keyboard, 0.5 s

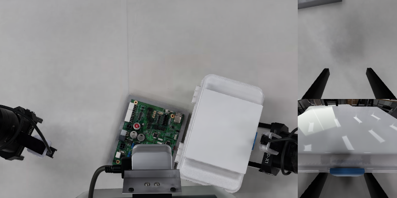R 250 1120 61, -80 56 24, 29 0 96, 83. L -295 1116 76, 24 96 -11, -42 1 -91, 87. Camera 1175, 0 99 15, 100 0 0

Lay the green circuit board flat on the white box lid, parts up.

R> d13 r10 s3 z4
